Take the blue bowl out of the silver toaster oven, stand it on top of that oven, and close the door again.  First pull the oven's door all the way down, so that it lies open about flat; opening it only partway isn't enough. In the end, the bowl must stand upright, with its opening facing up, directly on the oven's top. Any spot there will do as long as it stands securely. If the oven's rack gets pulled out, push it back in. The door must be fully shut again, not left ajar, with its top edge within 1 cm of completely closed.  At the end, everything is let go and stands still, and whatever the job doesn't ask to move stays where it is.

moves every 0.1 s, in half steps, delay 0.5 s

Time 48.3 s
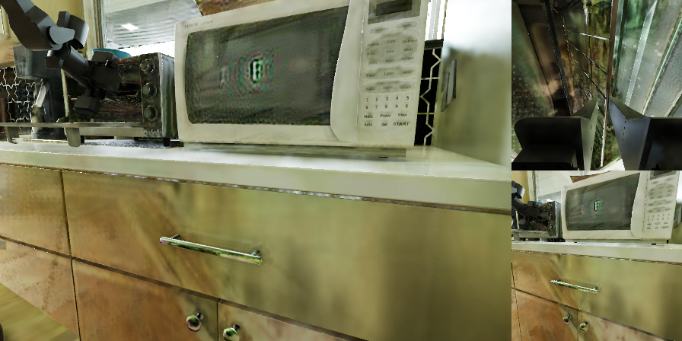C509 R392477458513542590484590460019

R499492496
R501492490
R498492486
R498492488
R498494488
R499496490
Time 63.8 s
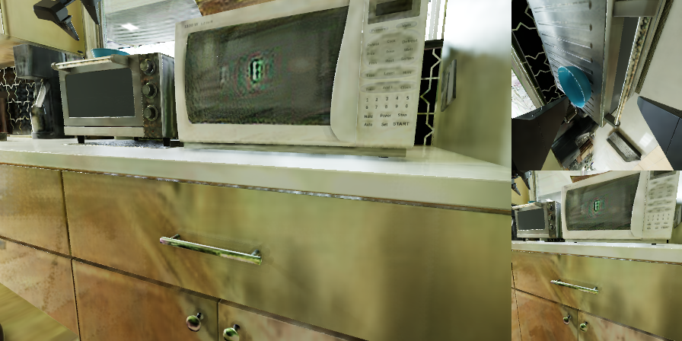C509 R384433443498569572473569433085

hold
hold
hold
hold
hold
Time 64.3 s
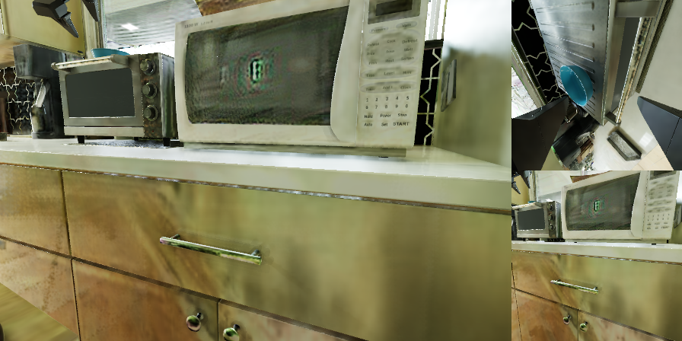C509 R384432443498569572473569433085

hold
hold
hold
hold
hold
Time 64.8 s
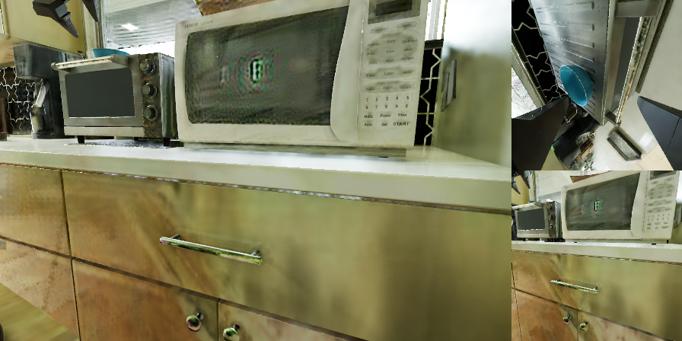C509 R384432443498569572473569433085

done
